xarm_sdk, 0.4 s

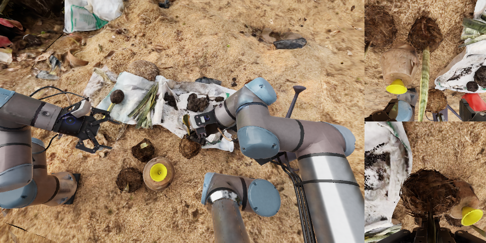R 211 -183 230, -15 57 -81, -96 12 26, 11. L 195 94 273, -8 -74 -67, 99 -14 3, 88. Camera 46 -163 788, 38 2 -93, 2 -100 -1
right.set_servo_cartesian([210.9, -183.4, 230.3, 162.0, 31.7, -107.0])
right.set_gripper_position(110)
left.set_servo_cartesian([194.6, 94.2, 273.0, 177.4, 47.9, 80.0])
left.set_gripper_position(850)

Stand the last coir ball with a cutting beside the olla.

right.set_servo_cartesian([149.2, -169.0, 219.2, 160.9, 35.8, -98.7])
right.set_gripper_position(0)
left.set_servo_cartesian([194.7, 94.2, 272.7, 177.3, 47.9, 80.0])
